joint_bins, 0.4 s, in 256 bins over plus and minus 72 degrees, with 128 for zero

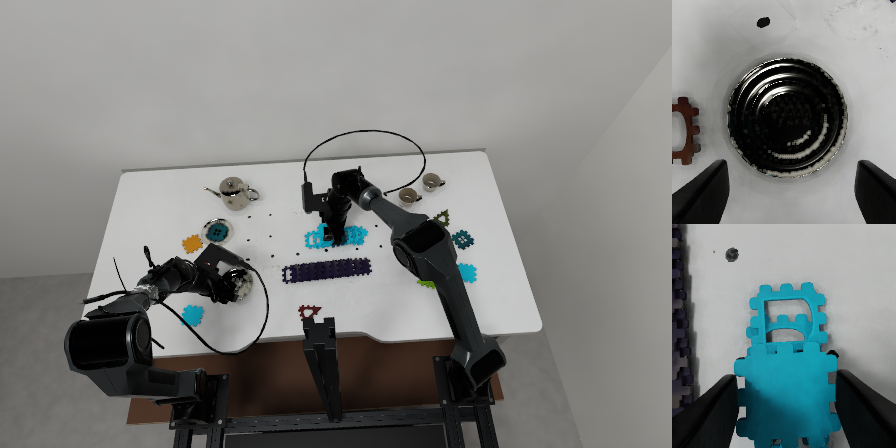R joints 32 135 -109 19 62 -70, 406 -9 62, 0 30 -95, 100 3 1, 52. L joints 3 84 -31 -29 27 60, 257 265 68, 26 -21 -94, -56 -83 2, 71. Camera -161 -19 1024, 52 -1 -86, -7 -100 -2

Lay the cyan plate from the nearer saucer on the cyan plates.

128 128 128 128 128 128 113 163 130 143 110 118 158 183
